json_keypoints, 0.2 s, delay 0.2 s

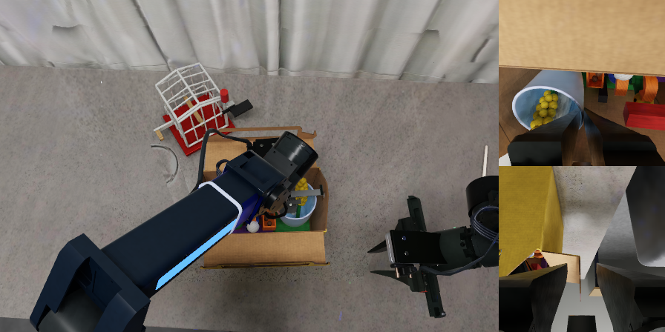R 242 -193 241, -3 70 -71, -100 -5 0, 29. L 366 -36 166, 23 -13 -96, -4 99 -14, 5. Camera 138 -3 873, 39 2 -92, 2 -100 -2
{"right": {"points": [245.7, -277.4, 326.4, 266.4, -191.7, 241.4, 217.5, -194.1, 241.2]}, "left": {"points": [337.8, -20.4, 281.3, 365.3, -23.5, 163.9, 366.3, -48.1, 167.4]}}

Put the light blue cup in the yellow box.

{"right": {"points": [245.8, -277.3, 326.4, 266.3, -191.7, 241.3, 217.5, -194.1, 241.1]}, "left": {"points": [338.4, -24.9, 263.9, 366.5, -26.7, 146.8, 367.4, -46.5, 149.0]}}
